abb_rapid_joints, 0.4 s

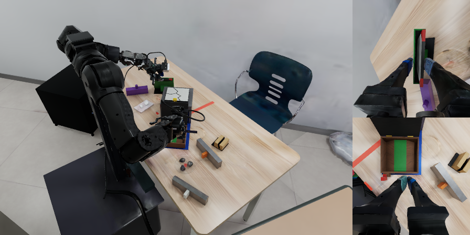R joints -3 64 -30 101 43 21 -28, 243 -172 120, 36 45 -82, 77 -63 -1, 0. L joints -43 -40 60 66 -26 -4 40, 420 251 115, 61 10 -78, -52 -69 -50, 24. Camera -124 -718 825, 41 61 -68, 83 -56 0
T_ROB_R: MoveAbsJ [-3.2,63.7,-29.7,100.9,42.8,21.2,-28.0], vmax, fine, tool0;
T_ROB_R: g_MoveTo 0.0;
T_ROB_L: MoveAbsJ [-42.6,-40.5,59.8,66.0,-25.8,-4.3,40.1], vmax, fine, tool0;
T_ROB_L: g_MoveTo 23.6;

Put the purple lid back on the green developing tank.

T_ROB_L: MoveAbsJ [-41.8,-42.7,59.3,70.5,-26.5,-3.7,42.3], vmax, fine, tool0;
T_ROB_L: g_MoveTo 25.9;
